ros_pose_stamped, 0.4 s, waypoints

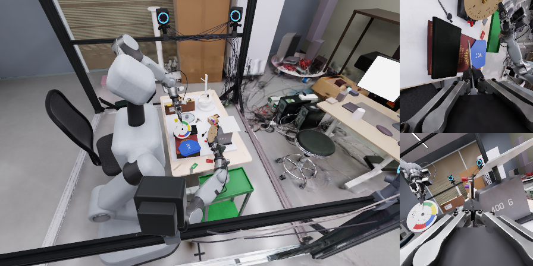R 450 195 124, 15 98 16, 90 -7 -43, 3. L 230 357 184, 11 -57 -81, 16 -80 58, 3. Camera 126 -650 1070, 17 68 -71, 97 -23 1
right_pose: {position: {x: 0.4504, y: 0.1953, z: 0.1244}, orientation: {x: -0.575, y: -0.301, z: -0.452, w: 0.611}}
right_gripper: {position: 0.0030}
left_pose: {position: {x: 0.2300, y: 0.3574, z: 0.1840}, orientation: {x: 0.948, y: 0.091, z: 0.027, w: 0.303}}
left_gripper: {position: 0.0029}

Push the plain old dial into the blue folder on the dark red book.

right_pose: {position: {x: 0.3751, y: 0.1926, z: 0.2038}, orientation: {x: -0.723, y: -0.163, z: -0.437, w: 0.510}}
right_gripper: {position: 0.0000}
left_pose: {position: {x: 0.2301, y: 0.3573, z: 0.1841}, orientation: {x: 0.948, y: 0.090, z: 0.026, w: 0.303}}
left_gripper: {position: 0.0000}
